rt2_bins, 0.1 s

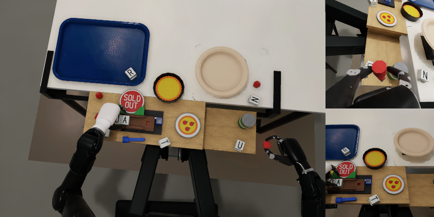R 371 -328 119, 18 71 -68, 96 2 27, 24, tips 0 100 182, 1 140 180, -8 100 123, -30 101 120, -51 110 120. L 424 238 58, 0 -49 -87, 100 -1 1, 46, tips 12 103 186, 12 161 185, 14 106 127, 37 110 123, 59 116 121. Camera 226 54 1233, 22 2 -98, 9 -100 0

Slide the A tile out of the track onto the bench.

0 128 128 128 128 128 128 221 128 128 128 128 128 128 128 128 128 128 128 128 128 128 128 128 128 125 128 128 128 75 128 128 128 128 128 128 128 128 128 128 128 128 128 128 128
